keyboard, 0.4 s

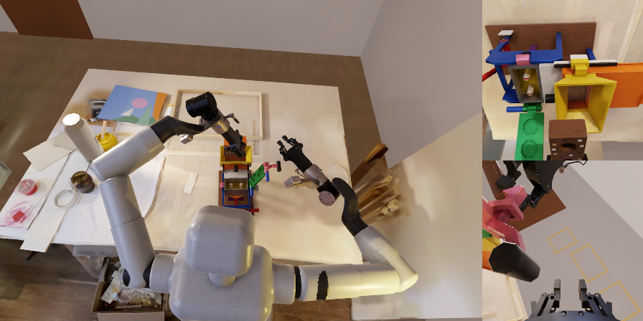R 180 855 682, -66 -28 70, 47 -88 9, 24. L 26 857 648, 49 87 1, -2 0 100, 39. Camera 1152, 2 82 57, 100 -3 0

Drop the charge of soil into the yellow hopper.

L> d4 f18 w21 x11
